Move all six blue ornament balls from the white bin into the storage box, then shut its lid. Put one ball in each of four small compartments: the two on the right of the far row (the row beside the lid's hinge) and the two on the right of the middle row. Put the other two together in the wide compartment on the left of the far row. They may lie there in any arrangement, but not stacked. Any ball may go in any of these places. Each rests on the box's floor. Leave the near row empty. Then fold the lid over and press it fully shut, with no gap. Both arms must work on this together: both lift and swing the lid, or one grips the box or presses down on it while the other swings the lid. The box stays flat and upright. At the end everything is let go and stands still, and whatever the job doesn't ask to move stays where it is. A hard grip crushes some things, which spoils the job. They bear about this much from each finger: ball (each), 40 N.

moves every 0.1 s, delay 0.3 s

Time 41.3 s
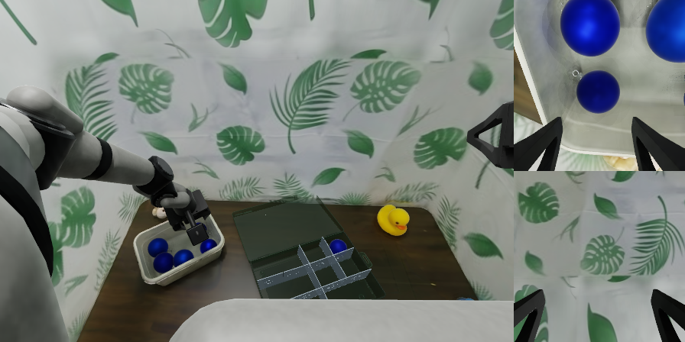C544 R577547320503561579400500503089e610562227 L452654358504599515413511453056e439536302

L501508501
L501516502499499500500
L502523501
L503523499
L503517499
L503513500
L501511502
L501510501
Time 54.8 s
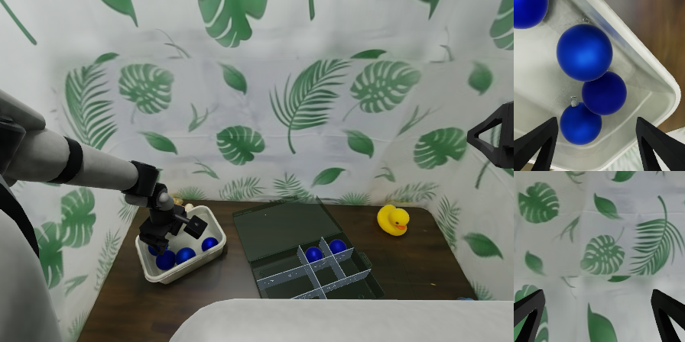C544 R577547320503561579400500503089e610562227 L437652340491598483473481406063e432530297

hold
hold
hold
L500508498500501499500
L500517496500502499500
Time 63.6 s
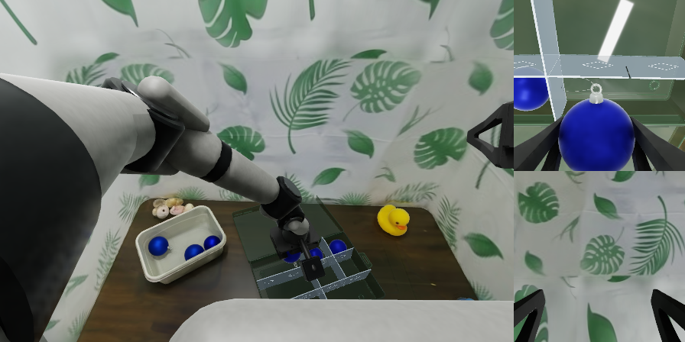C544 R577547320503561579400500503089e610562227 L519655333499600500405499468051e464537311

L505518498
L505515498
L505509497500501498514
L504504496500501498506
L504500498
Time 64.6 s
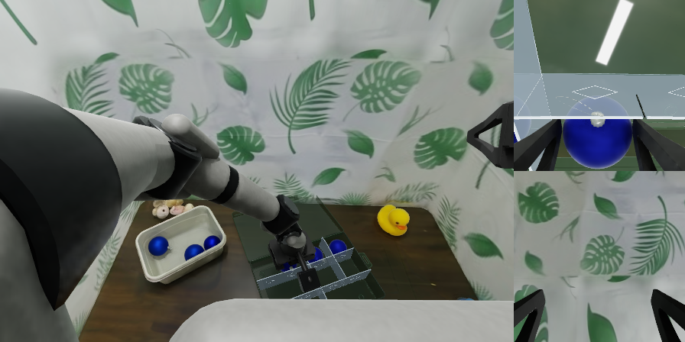C544 R577547320503561579400500503089e610562227 L519667333499600500405499468057e467547311

L498486500
L496478503
L493474506
L485468505500497500500
L476463507499496500500
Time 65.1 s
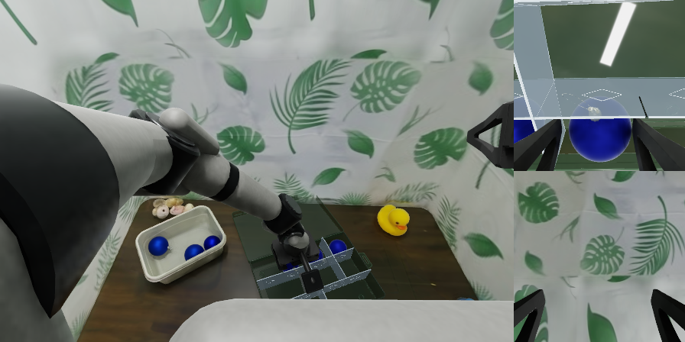C544 R577547320503561579400500503089e610562227 L521663331501600500404501471057e466544311

L464475511499495500504
L460487512499495500500
L461494507497495499500
L461498504497495499500
L461499507498495499500
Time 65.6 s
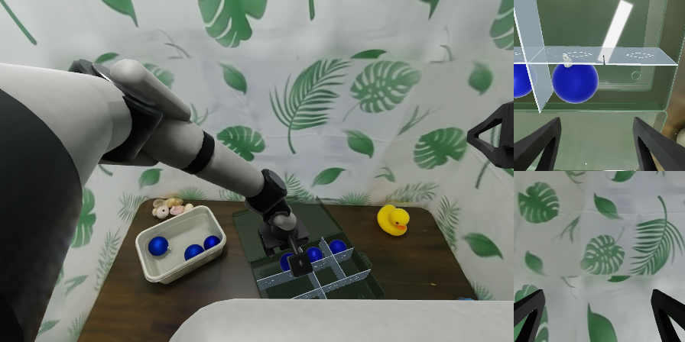C544 R577547320503561579400500503089e610562227 L511649334501600499405501468059e458532310

L459500508498495499500
L473500507499496499500
L473500507499496499500
L470500506499497499500
L459500510499495500500
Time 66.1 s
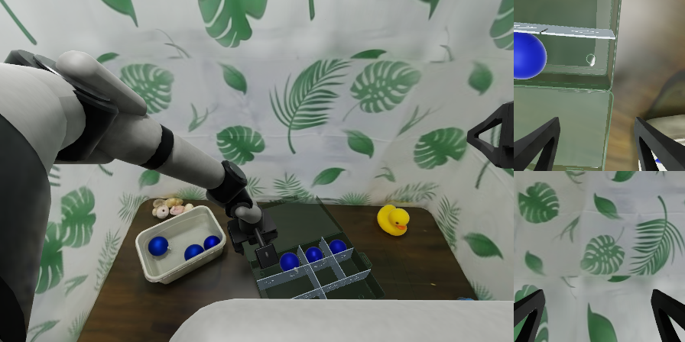C544 R577547320503561579400500503089e610562227 L494649336504600493408501462060e449529306

L471500507499496500500
L473501506499497500500
L470501504498497499500
L460501507498495499500
L472500506500496500500
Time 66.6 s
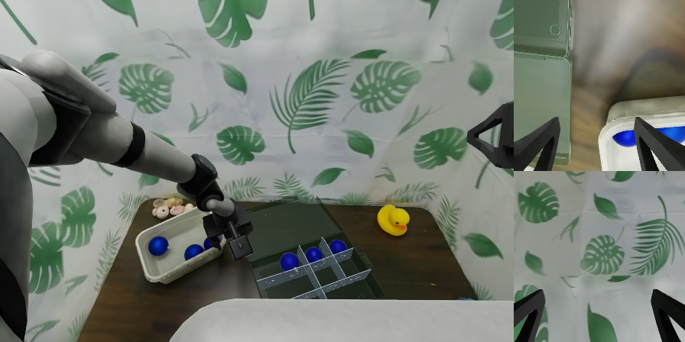C544 R577547320503561579400500503089e610562227 L480649338506599491409502458060e444528304

L475501505499497499500
L474502505498497498500
L467503507499496500500
L477501504500497500500
L486502502499498499500
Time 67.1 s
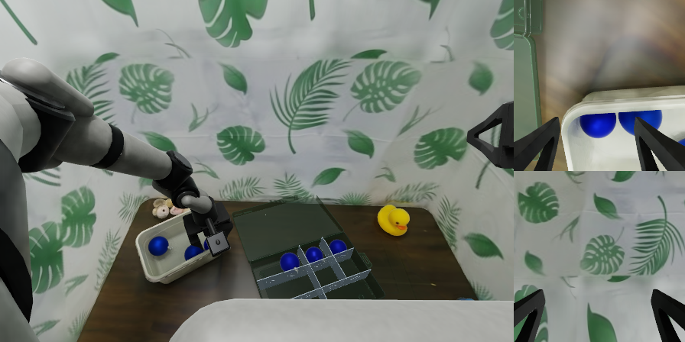C544 R577547320503561579400500503089e610562227 L467649340509599487411502455060e441529302

L486503503
L483504504500498500500
L487503502
L490502503500498500500
L492501502
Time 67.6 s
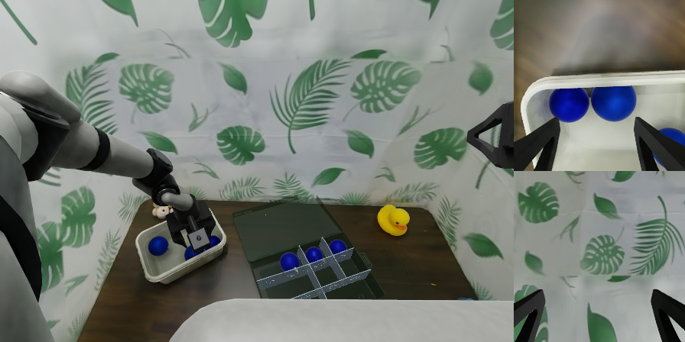C544 R577547320503561579400500503089e610562227 L457650341509599486412501452060e439531302

L493502502
L493504501500498500500
L493506501
L494506501
L496503502
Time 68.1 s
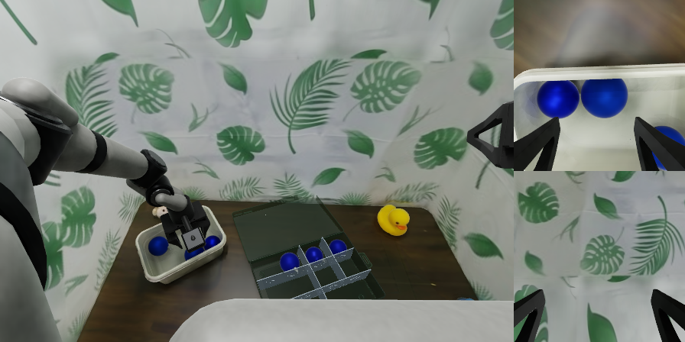C544 R577547320503561579400500503089e610562227 L454652342510598486413501451060e438533302

L498501502
L500499502
hold
hold
L500500502
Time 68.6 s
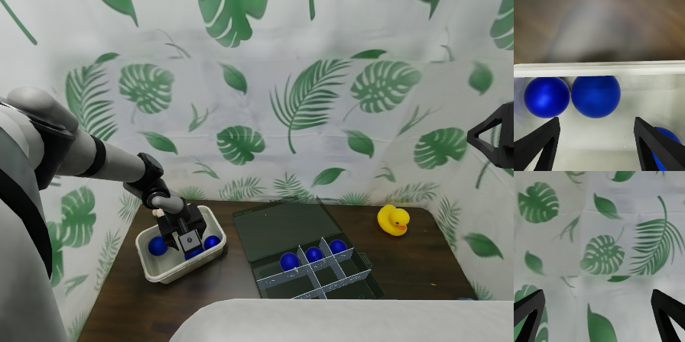C544 R577547320503561579400500503089e610562227 L452653342510598486413501450060e438535302

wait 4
L500508499
L500516497500500499500
L502523494
L503523494
L504516496
L503512498
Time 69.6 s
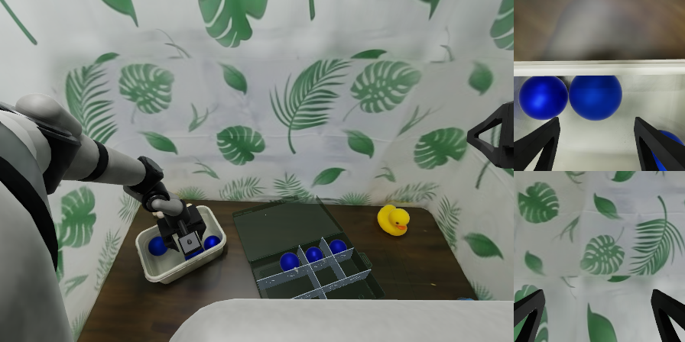C544 R577547320503561579400500503089e610562227 L451657341510599486414502449060e439537302

L502511500
L502511501
L502510500
L502507500
L501506501
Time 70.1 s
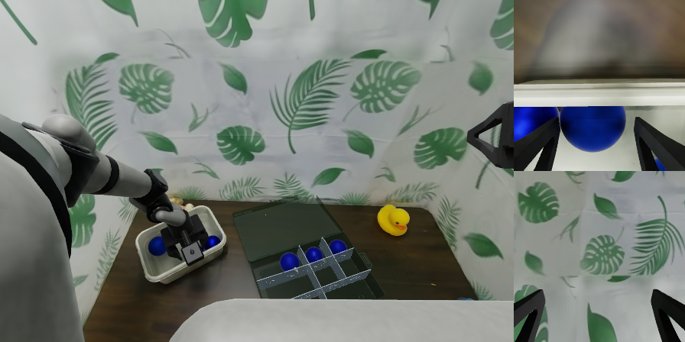C544 R577547320503561579400500503089e610562227 L452664339511598485414502450060e440544303

L501507501
L501506501
L502505500
L502503501
L501502502500500500495
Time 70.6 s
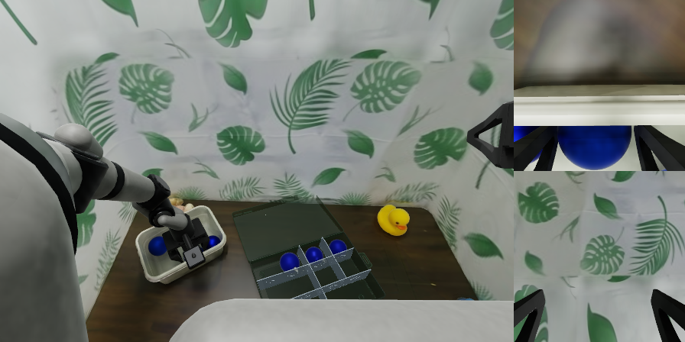C544 R577547320503561579400500503089e610562227 L452668339511598485414502450060e442546303

L501501502500500500495
L501501501500500500491
L502501499500500500491
L502501499500500500491
L502500499500500500495
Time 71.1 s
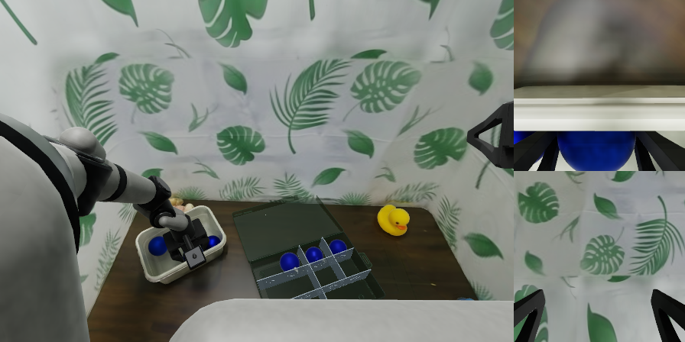C544 R577547320503561579400500503089e610562227 L452669340511598486414502449056e442548303

L502500500500500500495
L500500500500500500495
L499500501500500501506
hold
hold
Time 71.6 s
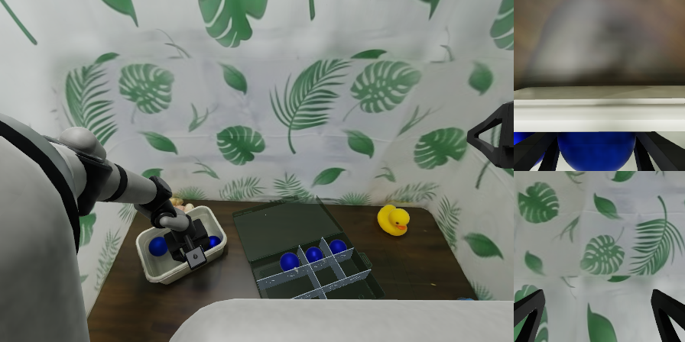C544 R577547320503561579400500503089e610562227 L453669339511598486414503449055e442548303

L496494502
L493487503
L493479504
L491474504
L493463504
L495454504
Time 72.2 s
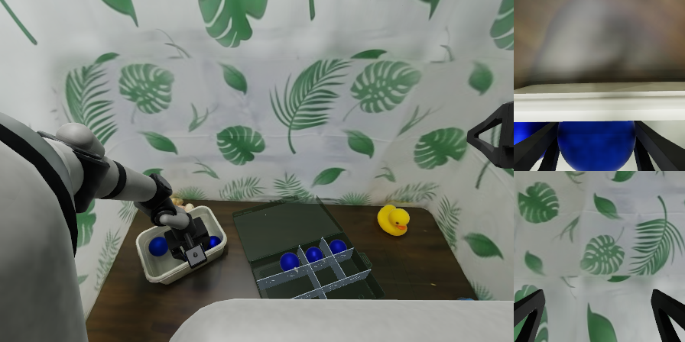C544 R577547320503561579400500503089e610562227 L453666340511598486413503450055e441545303

L511456503501496501500
L528463499501492503500
L538480494501493502500
L535492494501494502500
L530498493500494503500
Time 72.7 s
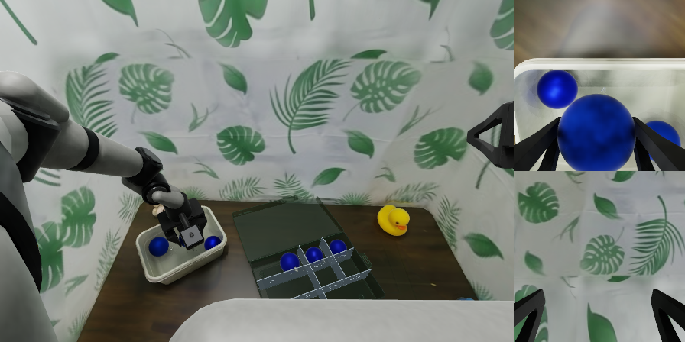C544 R577547320503561579400500503089e610562227 L455648342510599487416502446055e437530301

L521499493499497501500
L524498495500497501500
L527499496501494503500
L537499491500495502500
L525499493
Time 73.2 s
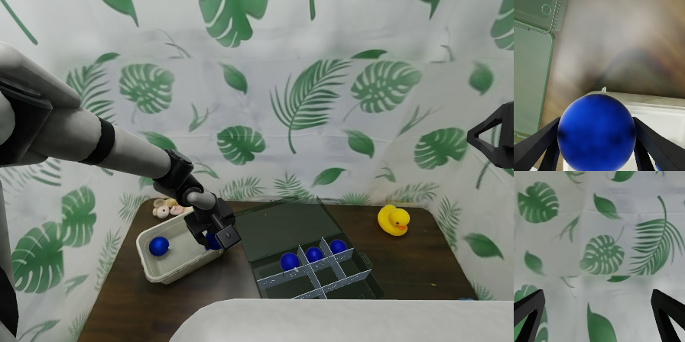C544 R577547320503561579400500503089e610562227 L472645339509599490421501439055e439524301

L522499495500496501500
L526499496501493502500
L540498491500495501500
L528498493
L524499494499497501500
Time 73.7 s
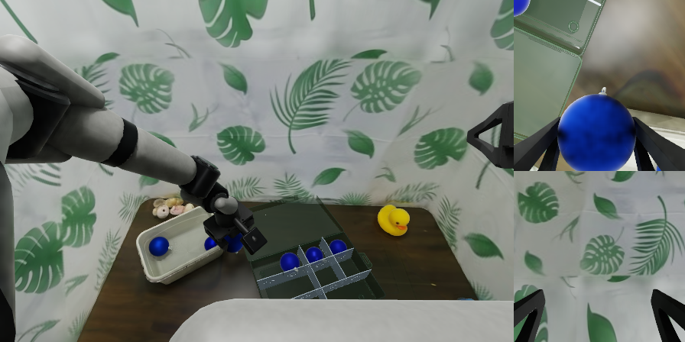C544 R577547320503561579400500503089e610562227 L484645337506600493428499431055e442524303

L527500494500494502500
L539500490500494501500
L529500491
L525500492500497500500
L528500494501494501500
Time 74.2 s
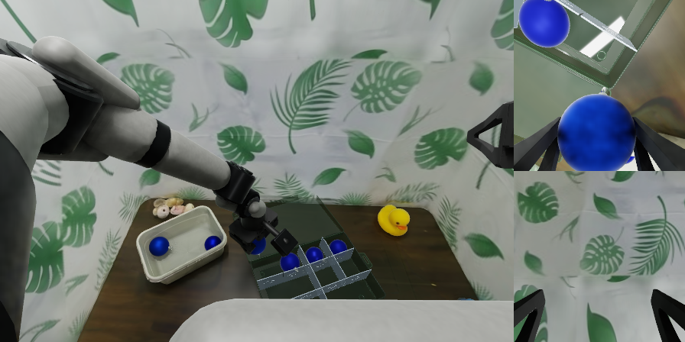C544 R577547320503561579400500503089e610562227 L499644335504600495434499425055e449526306

L540500490500494500500
L530500492
L526500493500497499500
L528500495501494501500
L540500493501494500500
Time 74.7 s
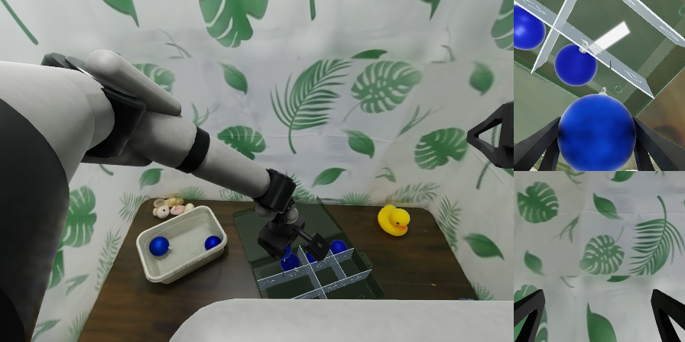C544 R577547320503561579400500503089e610562227 L514644331502600496440498420055e457530309

L528500494
L524502495501497500500
L525504497502494501500
L534503493501495500500
L524501493
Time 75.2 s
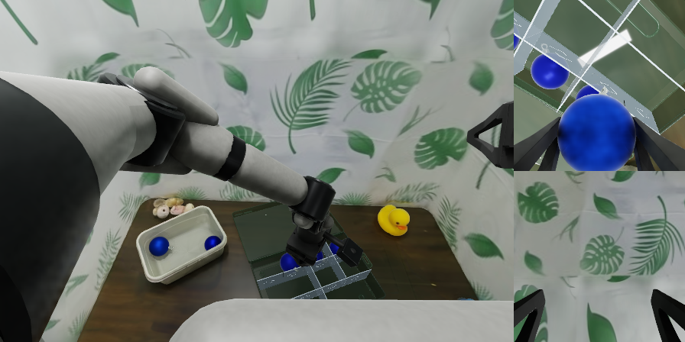C544 R577547320503561579400500503089e610562227 L527644328501600498446499416055e465536312

L515504497500498499500
L512507500500496500500
L514507498500496500500
L515504496
L511503498
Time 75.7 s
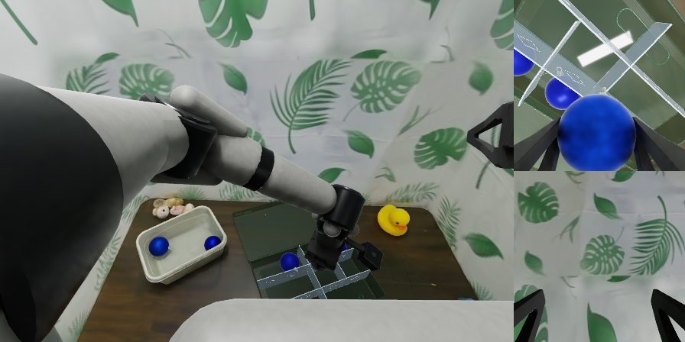C544 R577547320503561579400500503089e610562227 L537646326500600500451500413055e473541312

L505502501501498500500
L503503501
L503505501
L503507501
L503508501
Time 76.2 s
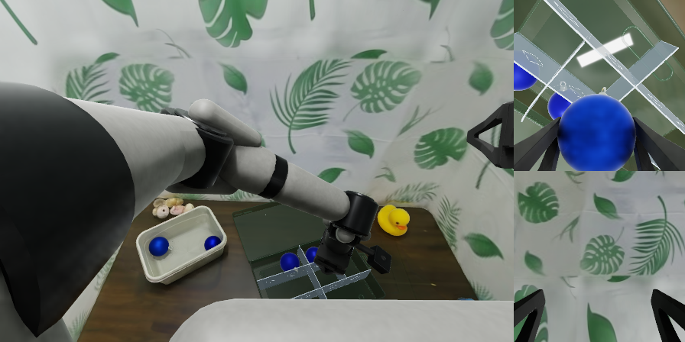C544 R577547320503561579400500503089e610562227 L541648325500600500454500411055e477545312

L503505501
L502502501
L501500502
L500501502
L500501502
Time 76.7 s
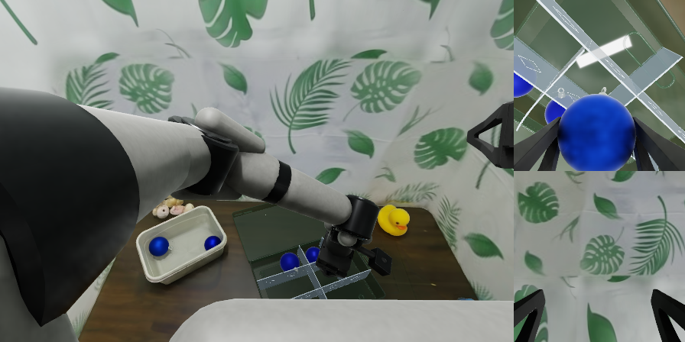C544 R577547320503561579400500503089e610562227 L542650324499600499455499411055e479547311

L500501502
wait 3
L501507501
L501514501
L502519499
L504520498
L504519498
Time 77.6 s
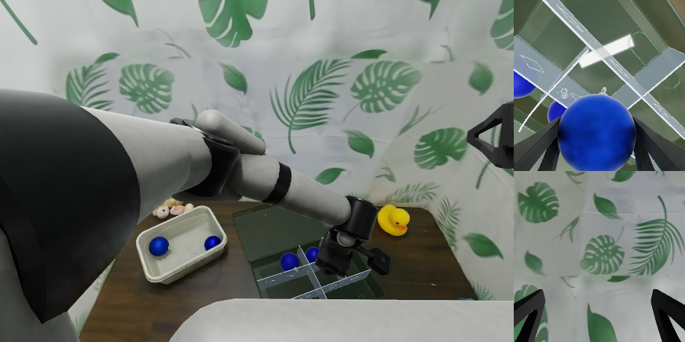C544 R577547320503561579400500503089e610562227 L543651325500600500455500411055e479548311

L503518497
L503513497
L503509498
L503504499500500500514
L503501499
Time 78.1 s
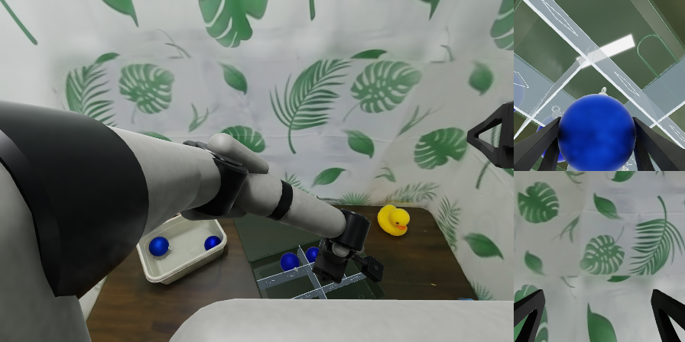C544 R577547320503561579400500503089e610562227 L542662326499600500455500411055e481555309

L502499499500500500496
L500499500500500500491
hold
hold
hold
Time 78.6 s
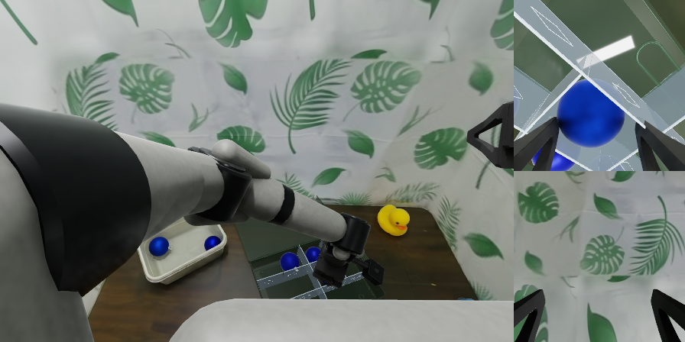C544 R577547320503561579400500503089e610562227 L543664325500600500455500411059e482557309

hold
hold
L499493502
L497486504
L494477507
L493472506
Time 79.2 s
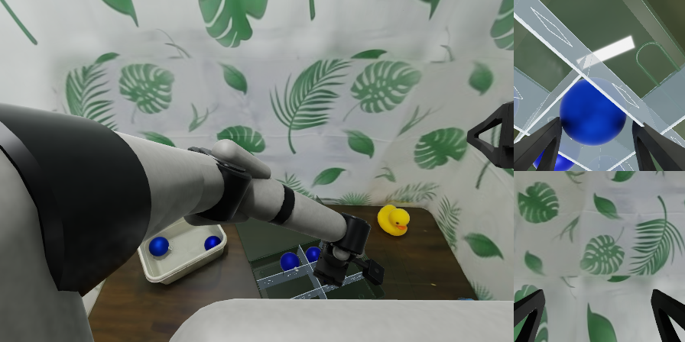C544 R577547320503561579400500503089e610562227 L544663325500600500455500411057e482556309

L482475507499500502500
L469480507499502503500
L463485509499503504500
L461492507498504504500
L462497506498504503500
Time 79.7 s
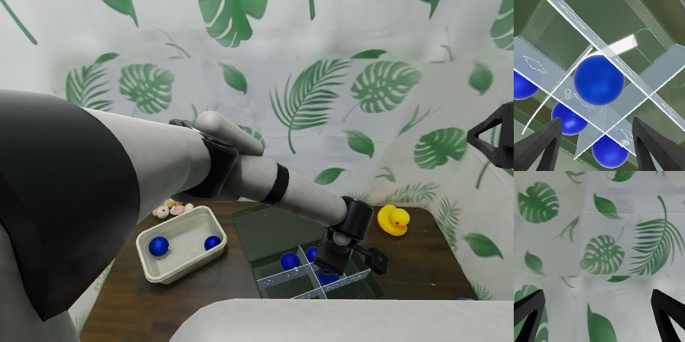C544 R577547320503561579400500503089e610562227 L541652328501600501453501412057e477547311

L459500506498504503500
L471499505498502503500
L472499505499503503500
L469500504499505502500
L459501505498505503500
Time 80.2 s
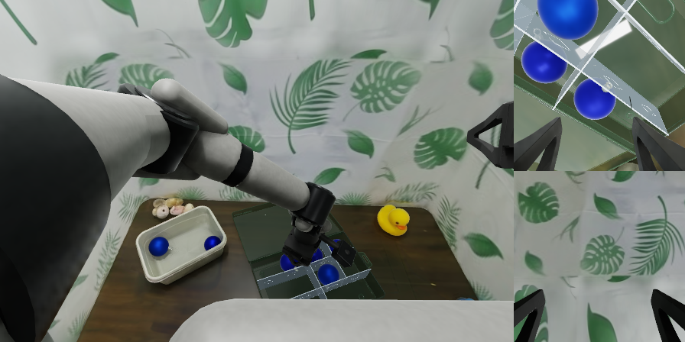C544 R577547320503561579400500503089e610562227 L523649331496600499447497415057e467538312

L469500506499502503500e491487497
L472499505499503503500e493488497
L471499505498504502500
L461500509499504503500
L467500507499502503500
